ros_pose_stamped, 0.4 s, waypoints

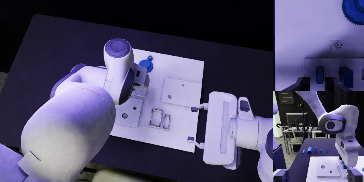R 449 -185 210, -1 95 -31, 100 1 0, 77. L 581 68 38, 0 1 -100, 2 -100 -1, 19. Camera 305 -50 807, 33 7 -94, 22 -98 0
right_pose: {position: {x: 0.4486, y: -0.1850, z: 0.2102}, orientation: {x: -0.567, y: -0.575, z: -0.413, w: 0.420}}
right_gripper: {position: 0.0774}
left_pose: {position: {x: 0.5813, y: 0.0679, z: 0.0377}, orientation: {x: -1.000, y: -0.008, z: 0.002, w: 0.005}}
left_gripper: {position: 0.0192}

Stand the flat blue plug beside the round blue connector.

right_pose: {position: {x: 0.4486, y: -0.1850, z: 0.2101}, orientation: {x: -0.567, y: -0.574, z: -0.414, w: 0.422}}
right_gripper: {position: 0.0779}
left_pose: {position: {x: 0.5871, y: 0.0666, z: 0.0312}, orientation: {x: -1.000, y: -0.009, z: -0.001, w: 0.000}}
left_gripper: {position: 0.0191}
